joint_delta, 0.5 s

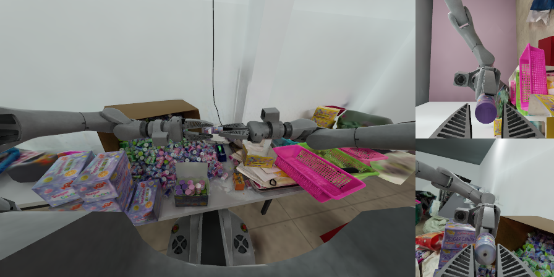R joints 16 -75 -129 -103 79 37 58, 187 -40 389, 0 100 -1, 98 0 17, 28. L joints -7 69 108 -93 33 -61 36, 187 10 392, -1 -100 -1, -1 1 -100, 42. Base. Camera -241 24 603, 86 -1 -50, -1 -100 0

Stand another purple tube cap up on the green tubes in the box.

R500500500501500500500498 L500497503493493511493482 B500500500
